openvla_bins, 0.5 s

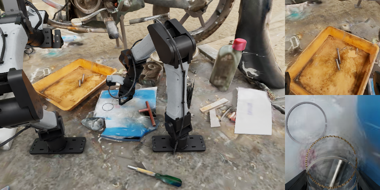R -98 19 916, -41 75 52, -1 -58 81, 55. L -371 -209 767, 1 -10 100, 100 -2 -1, 98. Camera 636, -1 -76 -65

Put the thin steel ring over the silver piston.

129 116 118 130 135 120 130 128 128 128 128 128 128 255
